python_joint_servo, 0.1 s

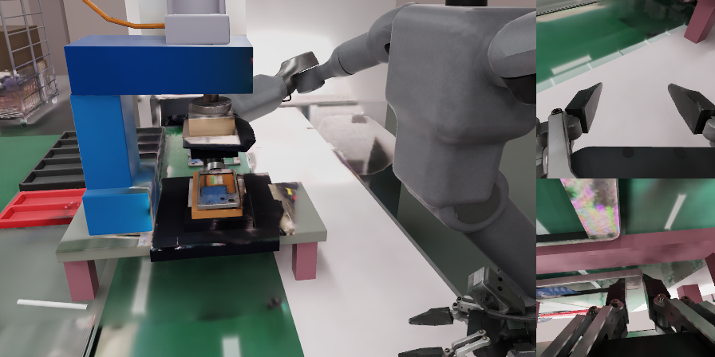R joints -8 40 -37 81 -147 7 63, 477 -66 21, -5 77 -63, -100 -6 0, 20. L joints 16 29 80 -114 -61 -42 23, 238 393 75, 72 -50 -47, -58 -82 -1, 73. Camera 499 821 514, -14 -91 -40, -99 15 0
right.servo_j([-0.134, 0.705, -0.653, 1.412, -2.572, 0.128, 1.092])
right.gripper.move(0.020)
left.servo_j([0.275, 0.514, 1.393, -1.994, -1.057, -0.735, 0.394])
left.gripper.move(0.073)

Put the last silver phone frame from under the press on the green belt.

right.servo_j([-0.104, 0.727, -0.663, 1.356, -2.587, 0.071, 1.175])
right.gripper.move(0.005)
